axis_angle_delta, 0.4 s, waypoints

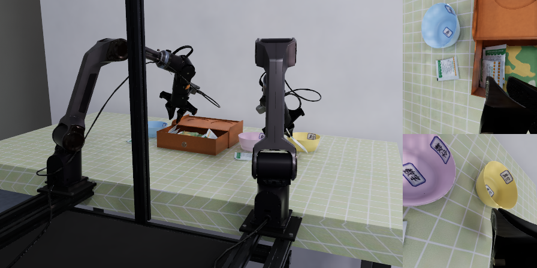R 492 -225 80, 72 -16 -68, 31 -80 51, 1. L 421 173 112, 34 37 -86, 2 -92 -39, 24. Camera -841 -483 419, 89 39 -25, 40 -92 0

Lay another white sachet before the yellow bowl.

right position: 0.1 -0.5 -2.4; rotation: -0.27 0.47 0.84 1.9; gripper: 2.0
left position: 0.6 0.0 -1.0; rotation: 0.96 -0.26 0.12 4.3; gripper: 2.2
